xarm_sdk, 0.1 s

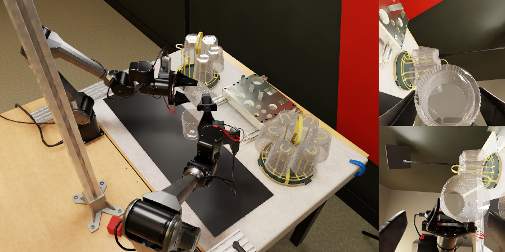R 265 -68 254, 60 80 1, 6 -3 -100, 100. L 299 44 233, 73 -67 -7, -2 -12 99, 69. Camera -220 -611 969, 41 54 -74, 79 -61 0
right.set_servo_cartesian([264.6, -67.9, 254.2, -89.3, -3.8, -36.6])
right.set_gripper_position(850)
left.set_servo_cartesian([299.1, 43.7, 233.0, 94.1, -5.8, 47.0])
left.set_gripper_position(588)

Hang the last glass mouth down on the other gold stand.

right.set_servo_cartesian([290.6, -43.5, 225.0, -103.6, -18.6, -32.9])
left.set_servo_cartesian([353.9, 93.7, 250.5, 106.4, -28.3, 46.5])
left.set_gripper_position(240)
